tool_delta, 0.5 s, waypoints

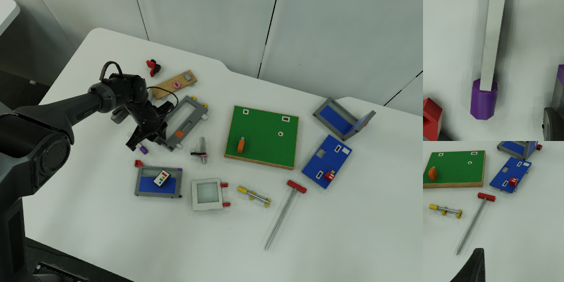R 254 451 -135, 12 53 84, 99 3 -16, 100. L -154 713 319, 14 98 -10, 61 0 79, 14. Camera 733, 0 92 40, 100 0 0

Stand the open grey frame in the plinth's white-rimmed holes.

L485487467489500513486
